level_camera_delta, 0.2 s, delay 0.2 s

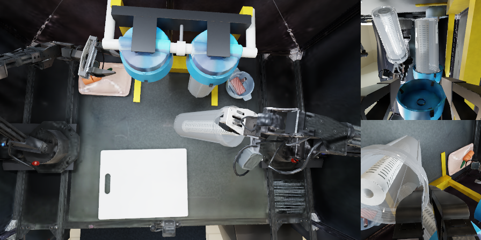R 143 563 76, -49 86 12, -84 -51 18, 7. L -198 674 297, 98 0 -22, 22 -1 98, 60. Camera 856, 5 99 14, 100 -5 0

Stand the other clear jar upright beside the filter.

R488518505498500495494 L500500500500500500502
